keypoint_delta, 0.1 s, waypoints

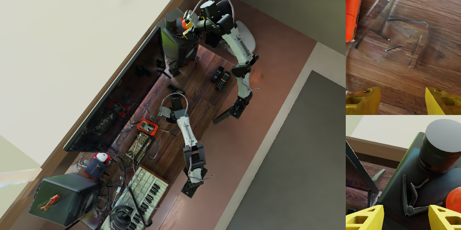R 77 880 666, -74 62 27, 32 -3 95, 42. L -24 1172 235, -39 91 13, 26 -2 96, 42. Camera 1251, 0 98 20, 100 0 0

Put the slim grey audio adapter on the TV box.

R498499499500503497504503505 L552499511479493495495497502
